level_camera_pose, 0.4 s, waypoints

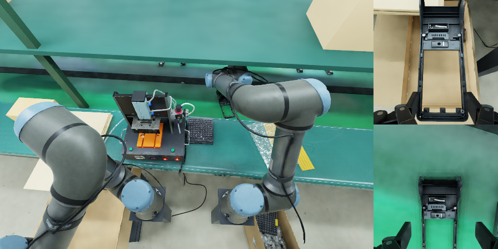R 245 897 766, 0 100 0, 98 0 18, 88. L -557 861 -28, 2 90 43, 100 0 -4, 70. Camera 953, -2 85 53, 100 2 0
R561724441500600500598500518088 L361715243502590543600500496070

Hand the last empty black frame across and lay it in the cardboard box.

R559731448500600500598500519087 L356728243502590543600500496040
